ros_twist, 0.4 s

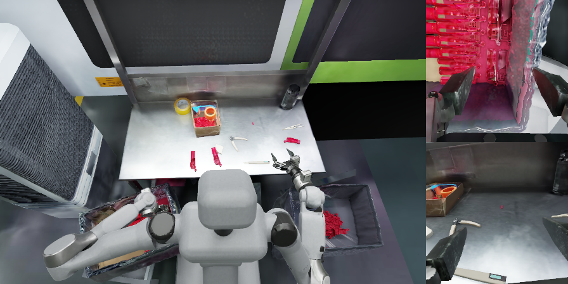R 417 -325 172, 92 28 -27, 29 -96 0, 88. L 157 331 -86, 6 -3 -100, 35 -94 5, 67. Camera -154 38 1262, 50 -1 -86, -1 -100 0

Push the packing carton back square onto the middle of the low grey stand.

right_twist: {linear: {x: 0.000, y: 0.000, z: 0.000}, angular: {x: 0.00, y: 0.00, z: 0.00}}
right_gripper: {position: 0.088}
left_twist: {linear: {x: -0.017, y: -0.102, z: -0.053}, angular: {x: -0.15, y: 0.01, z: -0.02}}
left_gripper: {position: 0.066}
